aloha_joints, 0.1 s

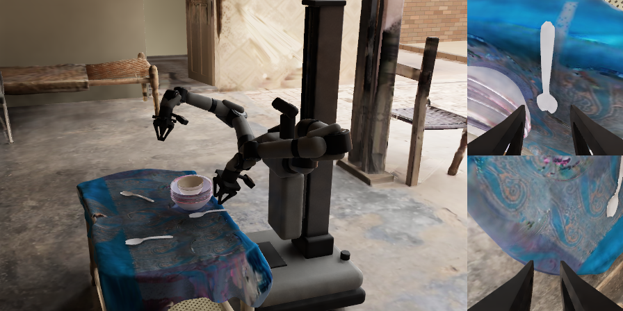R joints 27 107 70 -97 40 -41 -97, 471 -335 171, 27 28 -92, 64 67 38, 24. L joints -101 86 -90 -136 -29 -30 -45, 342 117 69, 35 -24 -91, -9 95 -28, 41. Torso joints 87. Base. Camera 787 1734 846, -28 -90 -34, -96 30 0
[-1.763, 1.495, -1.570, -2.382, -0.501, -0.523, -0.790, 0.45, 0.465, 1.864, 1.219, -1.699, 0.707, -0.708, -1.690, 0.26, 0.087, 0.000, 0.000, 0.000]

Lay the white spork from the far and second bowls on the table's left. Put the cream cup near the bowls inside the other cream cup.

[-1.760, 1.496, -1.575, -2.386, -0.503, -0.521, -0.787, 0.47, 0.462, 1.867, 1.211, -1.684, 0.706, -0.721, -1.692, 0.27, 0.087, 0.000, 0.000, 0.000]
